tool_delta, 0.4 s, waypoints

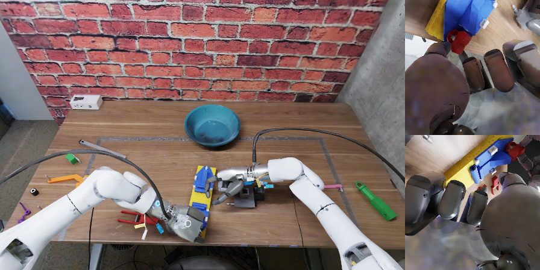R 33 800 403, -62 51 -60, 50 -34 -80, 28, tips -19 -137 247, -17 -173 247, -3 -137 150, 18 -140 143, 34 -151 127. L -33 843 293, 13 97 22, 98 -10 -16, 16, tips -42 153 235, -42 175 234, -19 146 142, 0 150 131, 19 159 122. Camera 890, 0 75 66, 100 0 0

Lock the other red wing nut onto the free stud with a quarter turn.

R500500500500500500504t501499500i500501500m500500500 L503500497501501500503t500500500
